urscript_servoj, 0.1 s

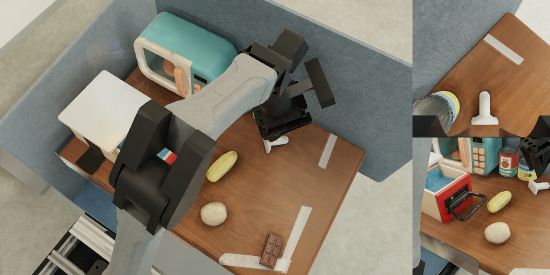R joints -5 119 98 -50 18 40, 439 -63 67, 27 -34 -90, -74 -67 3, 40. Camera 67 -134 747, 38 23 -90, 53 -85 0
servoj([-0.0839, 2.0806, 1.7020, -0.8761, 0.3175, 0.6947])
rq_move(117)

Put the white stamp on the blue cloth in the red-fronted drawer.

servoj([-0.0952, 2.0963, 1.7119, -0.8603, 0.3096, 0.6789])
rq_move(118)
